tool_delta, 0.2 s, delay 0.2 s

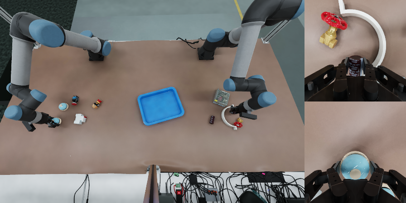R -766 896 164, 0 100 0, -75 0 67, 62. L 615 892 235, 0 100 1, -97 0 24, 29. Camera 938, -2 94 34, 100 2 0

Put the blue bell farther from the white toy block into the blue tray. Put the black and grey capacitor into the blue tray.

R501500464500501500460 L501500465500500500471
